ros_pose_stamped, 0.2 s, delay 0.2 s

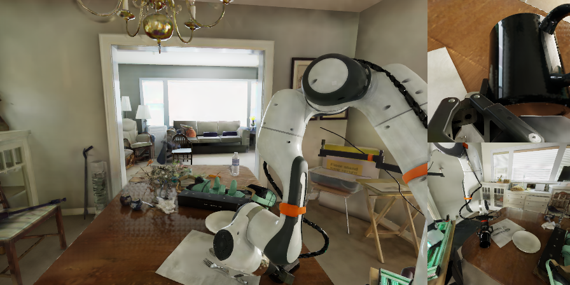R 356 -97 34, -18 -75 -63, -97 24 0, 82. Camera 159 543 592, 60 -78 -18, -79 -61 1
pose: {position: {x: 0.3556, y: -0.0972, z: 0.0336}, orientation: {x: 0.558, y: -0.710, z: 0.266, w: 0.338}}
gripper: {position: 0.0820}

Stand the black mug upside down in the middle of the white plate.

pose: {position: {x: 0.3873, y: -0.1109, z: 0.0949}, orientation: {x: 0.549, y: -0.772, z: 0.210, w: 0.243}}
gripper: {position: 0.0423}
